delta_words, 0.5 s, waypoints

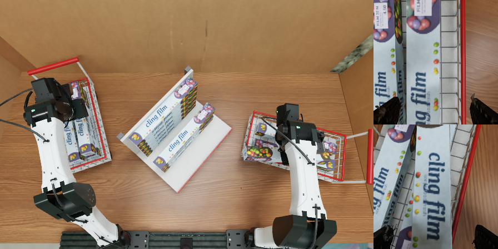R 381 787 162, 51 86 -5, -2 -5 -100, 64. L -418 783 316, -13 91 39, 95 1 30, 61. Camera 988, 0 95 32, 100 0 0

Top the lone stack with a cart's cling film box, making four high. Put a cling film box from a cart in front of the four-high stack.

R right 0 tipaway 0 close 1 L left 18 down 14 away 4 tipaway 1 ccw 1 close 1
